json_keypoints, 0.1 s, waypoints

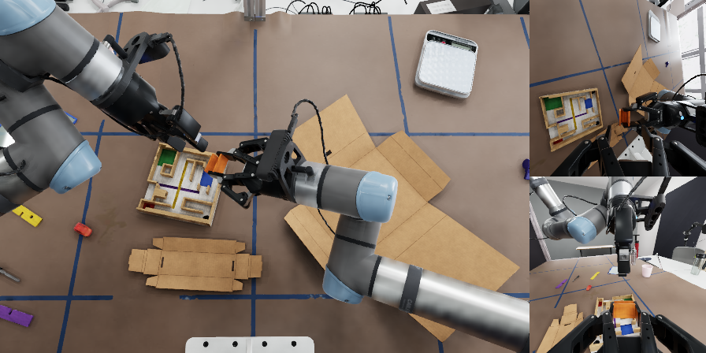R 439 60 180, 33 87 -37, 94 -35 0, 40. L 456 104 232, -20 -55 -81, -29 -76 59, 61. Camera 189 -20 792, 35 -1 -94, -1 -100 1
{"right": {"points": [399.9, -44.4, 223.5, 411.3, 70.7, 179.6, 467.5, 49.5, 179.5]}, "left": {"points": [480.0, 170.4, 329.1, 444.5, 73.5, 255.8, 467.8, 134.5, 208.2]}}

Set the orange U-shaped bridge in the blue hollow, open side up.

{"right": {"points": [399.9, -44.2, 224.1, 429.6, 63.8, 179.6, 449.1, 56.3, 179.4]}, "left": {"points": [471.4, 143.4, 289.4, 437.6, 52.4, 211.9, 456.2, 100.8, 173.7]}}
